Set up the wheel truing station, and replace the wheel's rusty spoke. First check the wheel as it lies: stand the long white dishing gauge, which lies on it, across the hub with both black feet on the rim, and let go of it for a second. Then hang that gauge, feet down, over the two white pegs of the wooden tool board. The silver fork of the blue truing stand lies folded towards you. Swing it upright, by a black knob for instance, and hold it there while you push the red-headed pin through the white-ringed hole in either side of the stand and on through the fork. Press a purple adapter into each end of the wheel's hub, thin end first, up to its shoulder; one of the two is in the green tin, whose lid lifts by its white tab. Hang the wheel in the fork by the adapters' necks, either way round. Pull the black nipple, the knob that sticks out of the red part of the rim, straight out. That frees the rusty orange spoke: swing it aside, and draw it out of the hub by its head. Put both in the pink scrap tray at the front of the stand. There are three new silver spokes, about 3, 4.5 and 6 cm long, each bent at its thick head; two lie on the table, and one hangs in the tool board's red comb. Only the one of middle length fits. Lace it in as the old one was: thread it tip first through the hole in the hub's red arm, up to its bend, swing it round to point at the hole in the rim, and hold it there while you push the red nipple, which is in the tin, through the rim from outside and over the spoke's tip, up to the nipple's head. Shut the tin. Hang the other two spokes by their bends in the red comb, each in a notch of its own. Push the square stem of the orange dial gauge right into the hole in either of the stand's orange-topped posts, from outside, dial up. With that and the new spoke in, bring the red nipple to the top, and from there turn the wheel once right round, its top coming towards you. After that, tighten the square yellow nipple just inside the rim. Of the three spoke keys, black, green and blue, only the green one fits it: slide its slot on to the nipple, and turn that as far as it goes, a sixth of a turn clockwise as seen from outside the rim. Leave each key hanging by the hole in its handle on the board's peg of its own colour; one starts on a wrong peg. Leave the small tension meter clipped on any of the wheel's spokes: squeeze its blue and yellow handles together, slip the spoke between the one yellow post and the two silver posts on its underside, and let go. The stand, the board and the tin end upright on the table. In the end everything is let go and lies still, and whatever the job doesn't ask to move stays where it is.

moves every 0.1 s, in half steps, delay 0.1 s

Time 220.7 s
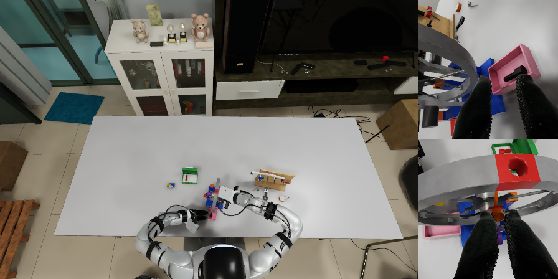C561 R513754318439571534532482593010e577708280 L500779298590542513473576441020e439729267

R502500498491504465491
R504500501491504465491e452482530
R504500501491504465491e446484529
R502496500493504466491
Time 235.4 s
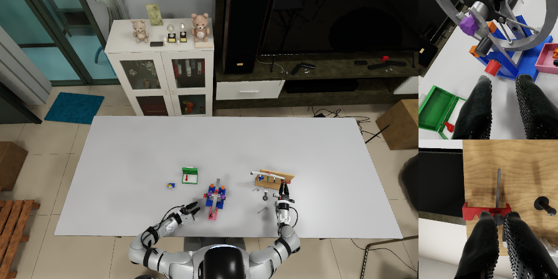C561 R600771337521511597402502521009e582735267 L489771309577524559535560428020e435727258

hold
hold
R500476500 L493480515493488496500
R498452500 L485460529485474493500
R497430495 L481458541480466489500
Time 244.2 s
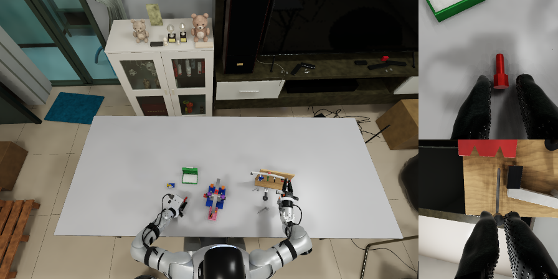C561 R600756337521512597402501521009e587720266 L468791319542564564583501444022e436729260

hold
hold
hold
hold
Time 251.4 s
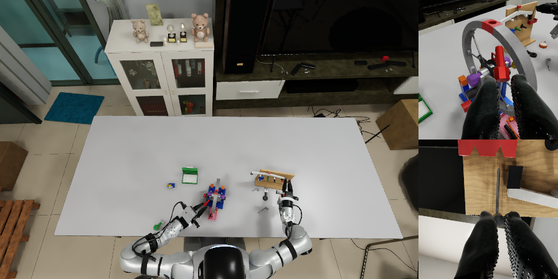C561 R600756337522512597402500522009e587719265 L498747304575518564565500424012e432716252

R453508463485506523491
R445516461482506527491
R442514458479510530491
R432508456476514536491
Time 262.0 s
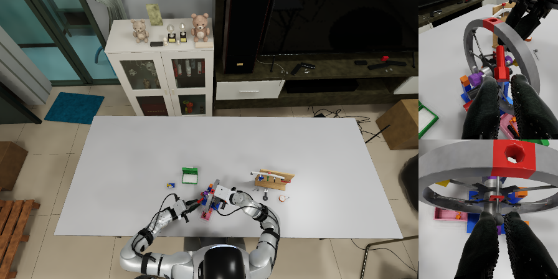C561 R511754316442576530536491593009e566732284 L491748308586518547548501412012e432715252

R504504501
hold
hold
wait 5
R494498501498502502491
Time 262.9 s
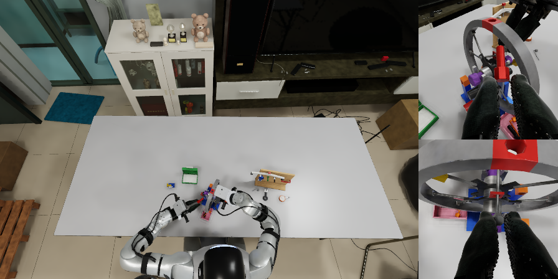C561 R512755316443576530537491593009e566732284 L491748308586518547548501412012e432715252

R490496500497502503491
R484496498498500508491
R480494498499498512491
R479492502502498517491
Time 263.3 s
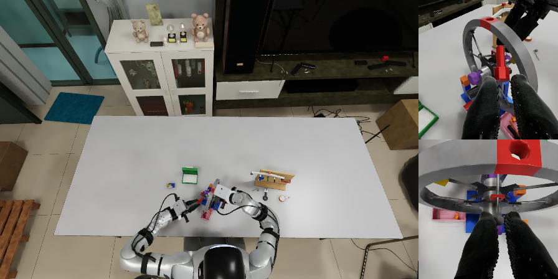C561 R511755317443576531539491592009e566732284 L491748308586518547548501412012e432715252

R480492500504496519491
R484492498508496520491e524506483
R486492499508496520491e529504480
R485494495507494522491
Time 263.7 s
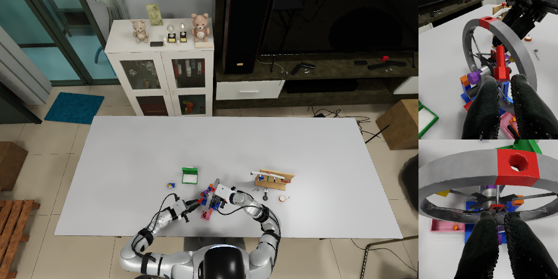C561 R509754318436569534540491591009e568735282 L491748308586518547548501412012e432715252

R481490494507494524491
R485492495505496515491
R487492495502496509491
R491494496
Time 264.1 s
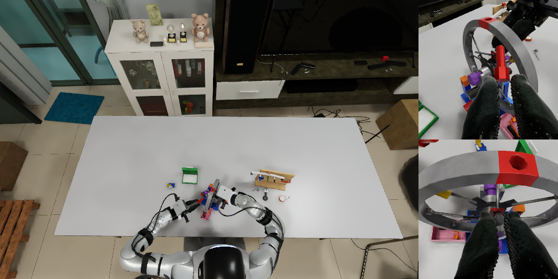C561 R508754318430561536540492591009e571736279 L491748308586518547548501412012e432715252

R493494496
R493496496
R495496497
R497496497
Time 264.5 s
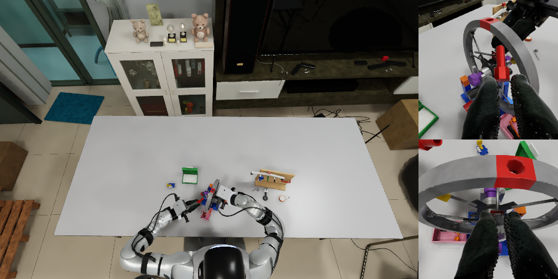C561 R508754318429561535539493592009e571736279 L491748308586518547548501412012e432715252

R496498499
hold
hold
hold
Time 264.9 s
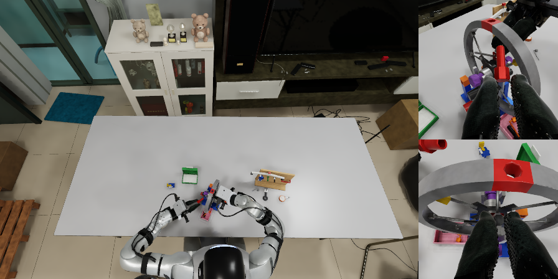C561 R507753317428560535538493592009e571736278 L491748308586518547548501412012e432715252

hold
R502500500501500506491
R502500500503500513491
R502498502504500517491
R502496502504500517491
R502496500504500517491
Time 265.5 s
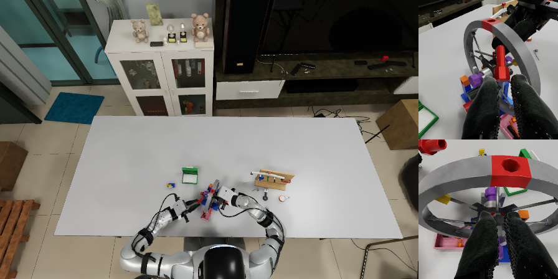C561 R507753317424554535539495592009e573738276 L491748308586518547548501412012e432715252

R502496500504500517491
R502496500506498518491
R502496502506498518491
R502496502508500518491
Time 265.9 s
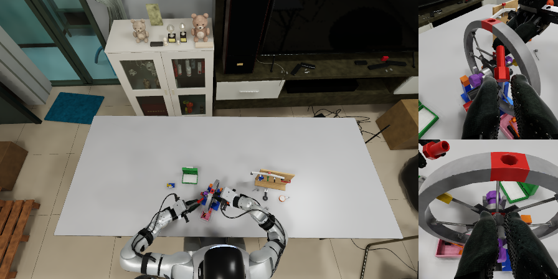C561 R507754317418544536539498592009e574741271 L491748308586518547548501412012e432715252

R502496502509500516491
R502496500509500516491
R500496500509500516491
R500496502506500512491
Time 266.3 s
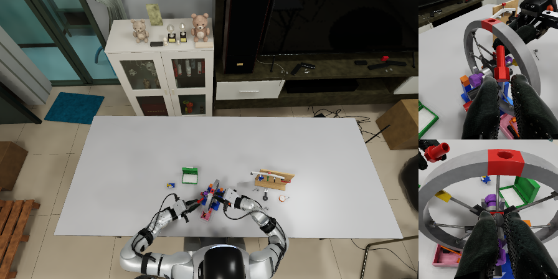C561 R507754317414535538540498592009e575744267 L491748308586518547548501412012e432715252

R498496502505498507491
R498496500
R498496498
R498498498
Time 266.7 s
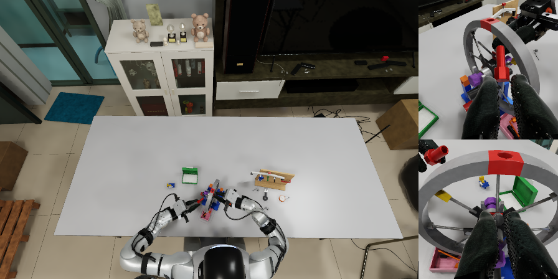C561 R508753318413530539540498592009e575745265 L491748308586518547548501412012e432715252

hold
hold
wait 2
R498500498500500508491
R500500498502498517491
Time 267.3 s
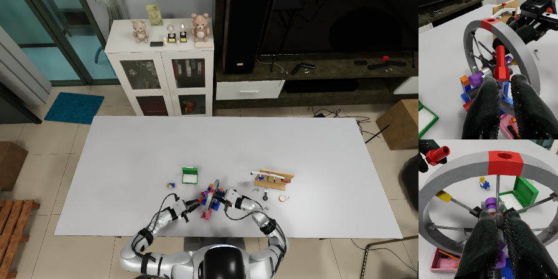C561 R507753317412530538539498592009e575746265 L490748308586518547548501412012e432715252

R500498500505498524491
R502500502507498524491
R502500502509500525491
R502500502511500525491
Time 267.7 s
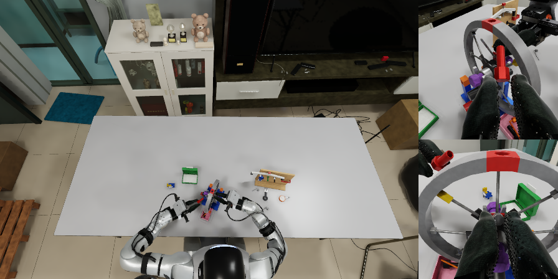C561 R507754317409517538539501592009e574749261 L490748308586518547548501412012e432715252

R502500500511500525491
R502500500511500523491
R502500500511500523491
R502500500511500523491
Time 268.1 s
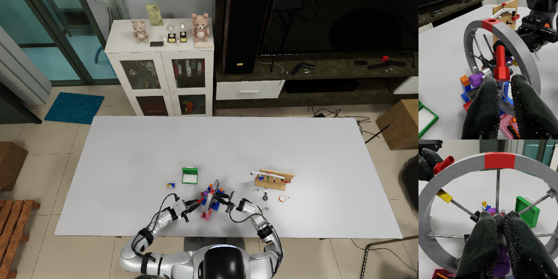C561 R508754317408500539539502592009e571753257 L490748308586518547548501412012e432715252

R502500498511500525491
R500502498511500525491
R501502496511500525491
R501502496511498523491
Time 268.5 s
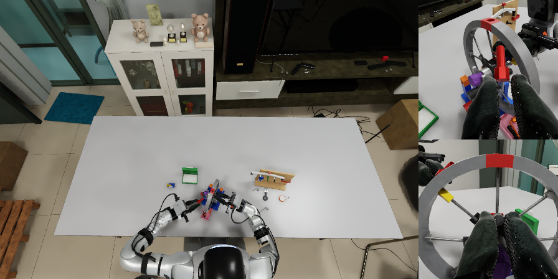C561 R508754318409484539539502592009e567756256 L490748308586518547548501412012e432715252

R501502496507498516491
R500502498503498507491
hold
R497500497
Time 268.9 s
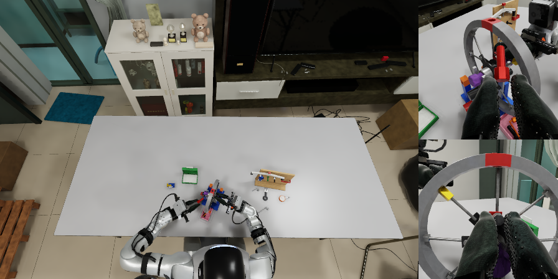C561 R508754317411476538539500592009e563757256 L490748308586518547548501412012e432715252

R497498497
R497498497
R497500497
R497500497
hold
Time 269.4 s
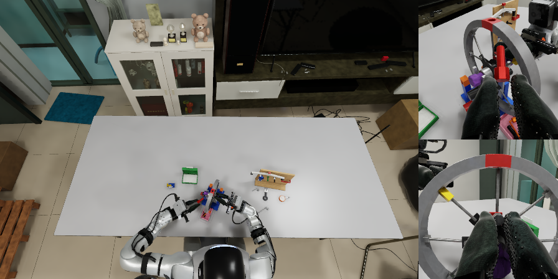C561 R508754317411475538539501592009e563757256 L490748308586518547548501412012e432715252

hold
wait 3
R498502500502500502491 L504470501505504507490
L505440503509510516490
R500504498503500503491 L510418502510512521490
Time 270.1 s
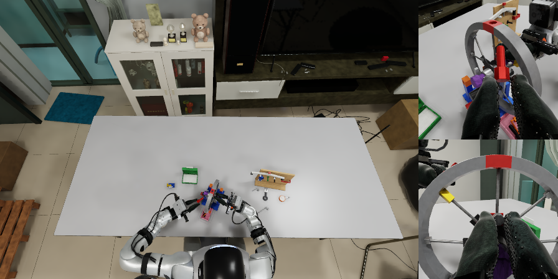C561 R508754317411474537538501592009e563758256 L490745308586520547547504412012e432713252

L511444498505510513490
L511446498505510515490
L510436500506512518490
L507420504511512523490
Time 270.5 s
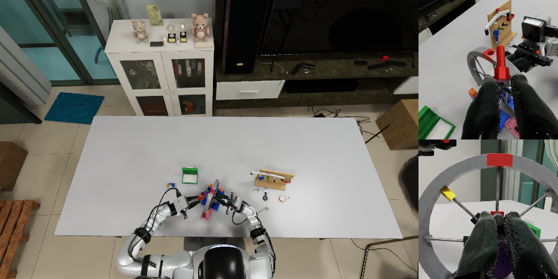C561 R508754317411473537538500592009e563758256 L492733308587527542539514409012e432706250

L507426504512514527490
L509430504513516532490
L508442508515516536490
L504456511516516538490
